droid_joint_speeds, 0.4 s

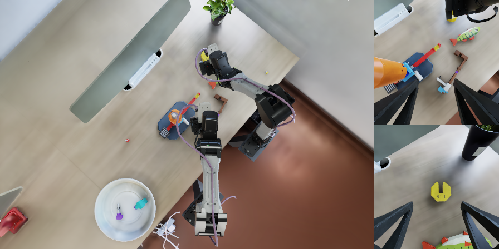R joints -13 104 56 2 9 9, 443 -349 87, 63 -31 -71, -43 -90 1, 87. L joints -51 92 72 -35 -6 -9, 279 -93 181, 43 -38 -82, -65 -76 1, 62. Camera 240 50 1176, 7 -7 -100, -75 -66 0

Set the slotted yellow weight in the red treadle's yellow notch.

[-0.05, 0.11, -0.01, 0.14, -0.03, -0.03, 0.01, 0.01, 0.00, 0.00, 0.00, 0.00, 0.01, 0.31]
